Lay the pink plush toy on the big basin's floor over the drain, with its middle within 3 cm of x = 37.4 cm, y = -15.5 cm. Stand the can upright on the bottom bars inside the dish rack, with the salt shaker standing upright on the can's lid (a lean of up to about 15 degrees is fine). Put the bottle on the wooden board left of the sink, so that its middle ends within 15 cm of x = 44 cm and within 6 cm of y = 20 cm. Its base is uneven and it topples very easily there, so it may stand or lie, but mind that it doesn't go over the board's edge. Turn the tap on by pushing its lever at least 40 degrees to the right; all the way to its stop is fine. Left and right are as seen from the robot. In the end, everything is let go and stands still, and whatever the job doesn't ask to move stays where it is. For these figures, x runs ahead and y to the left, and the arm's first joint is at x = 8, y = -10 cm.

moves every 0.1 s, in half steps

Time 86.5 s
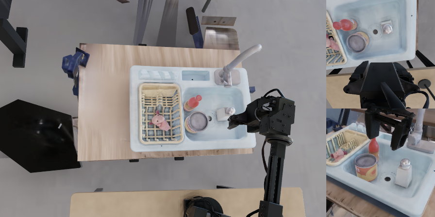C573 R582653276494599490401495510049

R487502516501498498500
R469504532504494498500
R454508544507492497500
R444510552507488497500
R441510554507486497494
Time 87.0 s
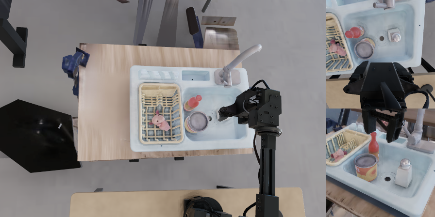C573 R575654283496600493400497507048

R439510553507488497494
R439512549507488497494
R444512545506488499500
R459508533506490499500
R466510526504492498500
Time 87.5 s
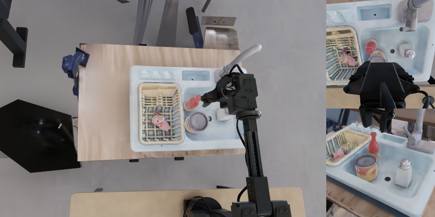C573 R565656293499600497400499500042

R468508524503494499500
R470508524503494499500
R474508519503494499500
R479506515
R483508511
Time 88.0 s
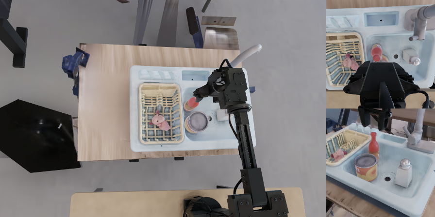C573 R562658297501600498400500497042

R486512507
R485512505
R486514503500496500500
R489510502
R489506502
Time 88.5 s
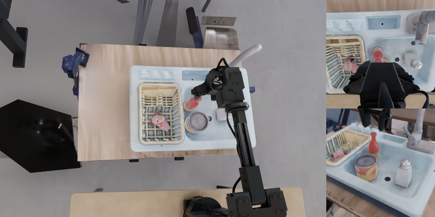C573 R561659299501600501400501496042

R490504501
R490504501
R492504502
R492502502
R493502500
R496502499
hold
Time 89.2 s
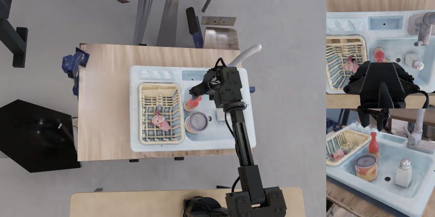C573 R559660299501600501400501495042

hold
hold
R497512501
R496526499
R497530498
R497530498
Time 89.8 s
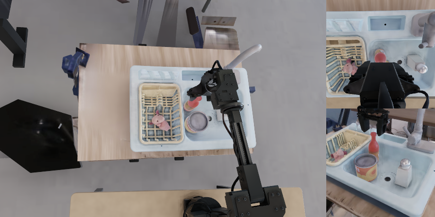C573 R559664299501600501400501495042

R497524498
R499520497
R501512498498500499494
R501506498498500499494
R498502499498500499488
